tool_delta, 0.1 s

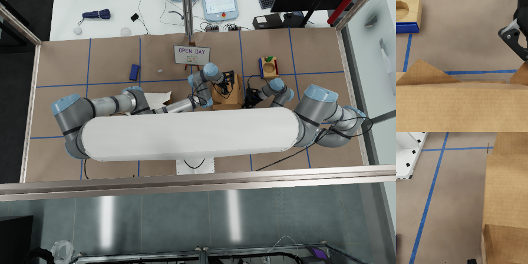R 304 1542 532, -52 83 -18, -13 12 98, 0. L 194 1500 650, 44 90 0, 0 0 -100, 61. Camera 1645, -1 98 22, 100 1 0

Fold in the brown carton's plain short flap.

R505537499500500500499 L498501501500500500499
